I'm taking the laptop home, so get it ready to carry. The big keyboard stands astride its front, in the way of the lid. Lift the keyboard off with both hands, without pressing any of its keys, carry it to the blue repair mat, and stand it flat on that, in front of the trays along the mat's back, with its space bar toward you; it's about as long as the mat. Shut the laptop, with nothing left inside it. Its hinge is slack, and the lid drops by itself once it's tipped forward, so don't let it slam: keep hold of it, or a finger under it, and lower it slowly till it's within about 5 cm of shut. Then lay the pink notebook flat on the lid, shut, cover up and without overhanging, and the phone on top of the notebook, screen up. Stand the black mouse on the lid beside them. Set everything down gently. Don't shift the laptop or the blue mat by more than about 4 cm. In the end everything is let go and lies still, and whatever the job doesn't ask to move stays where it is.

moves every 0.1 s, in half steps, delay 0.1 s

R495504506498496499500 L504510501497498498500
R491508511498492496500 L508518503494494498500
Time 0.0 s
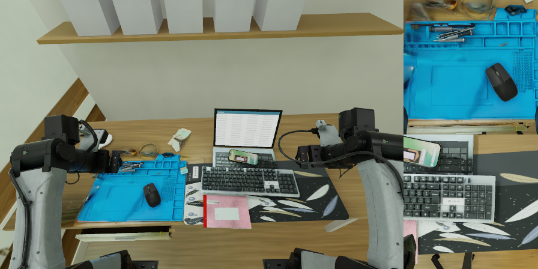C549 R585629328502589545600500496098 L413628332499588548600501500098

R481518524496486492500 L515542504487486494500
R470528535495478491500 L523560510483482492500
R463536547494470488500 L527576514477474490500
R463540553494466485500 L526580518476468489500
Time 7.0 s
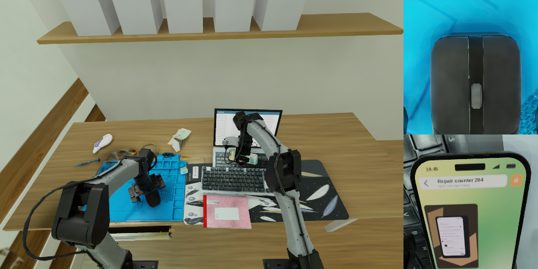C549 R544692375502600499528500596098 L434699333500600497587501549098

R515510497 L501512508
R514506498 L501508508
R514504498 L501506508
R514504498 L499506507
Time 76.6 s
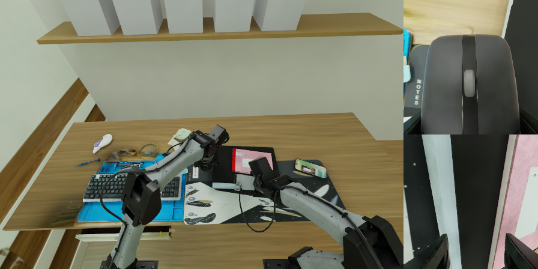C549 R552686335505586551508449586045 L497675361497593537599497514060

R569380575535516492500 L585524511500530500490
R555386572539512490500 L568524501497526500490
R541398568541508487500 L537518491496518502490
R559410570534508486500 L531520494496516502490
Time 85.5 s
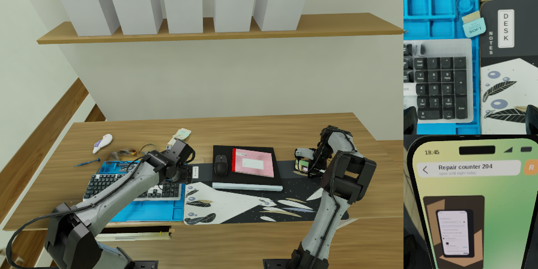C549 R628701358501600498543501590097 L466667338500592539600500499083

R498504499 L461478492508502499500
R498504499 L461478492508502499500
R498504499 L467476494508502499500
R498504499 L474476497507502498500
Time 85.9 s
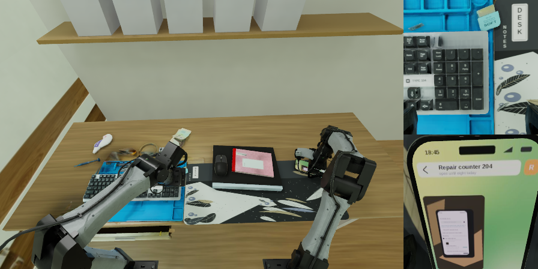C549 R628701358501600498543501590097 L461666335500592539600501499083

R498504499 L479478501507502498500
R498504499 L478482498507502498500
R498504499 L478482498507502498500
R498504499 L478480498508500499500
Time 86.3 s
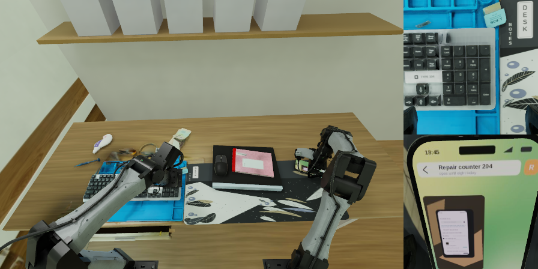C549 R628701358501600498543501590097 L458666334500592538600501499083

R498504499 L479478501508500499500
R498504499 L483480502508500499500
R498504499 L486482504508500499500
R498504499 L489484507508502499500
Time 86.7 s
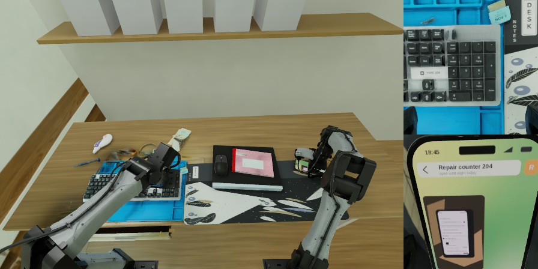C549 R628701358501600498543501590097 L456665333499592538600501499083

R498504499 L491484508508502499500
R498504499 L493484509508502499500
R498504499 L493482509510500497500
R498504499 L494484508508500496500
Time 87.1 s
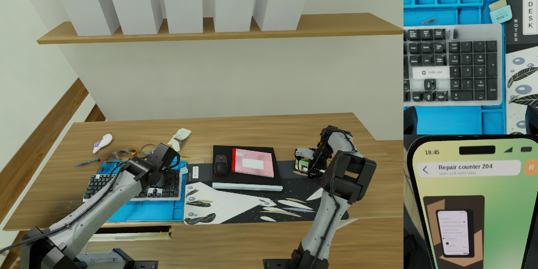C549 R628701358501600498543501590097 L456665333500592539600501498083

R498504499 L498488509507500498500
R498504499 L501494508
R498504499 L504498508
R498504499 L503500505
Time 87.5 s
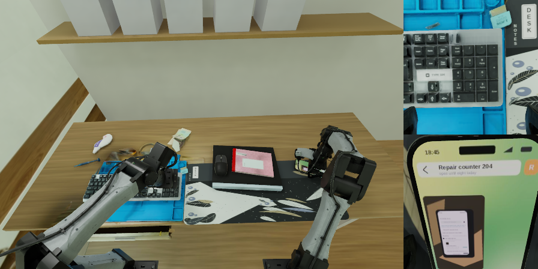C549 R628701358501600498543501590097 L455663334501591541600500498083

R498504499
R498504499
R498504499
R498504499
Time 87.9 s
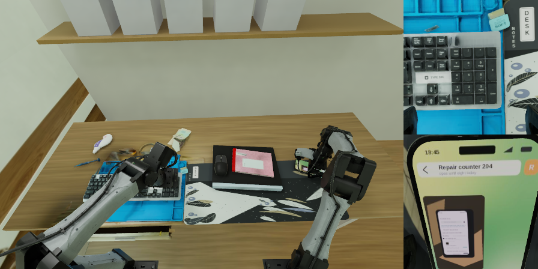C549 R628701358501600498543501590097 L455663334501591542600500498083

R498504499
R498504499499500502467
R498504499499500502467
R497504495496502502482
R497504495496502502492
